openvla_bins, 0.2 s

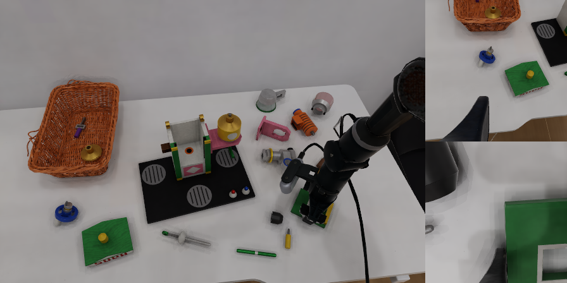R 245 157 737, -1 60 80, 49 -69 53, 72. L -295 163 300, 1 -23 97, 100 -2 -1, 100. Camera 695, 0 -60 -80

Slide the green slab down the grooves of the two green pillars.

128 122 120 128 128 128 77 128 128 128 128 128 128 255
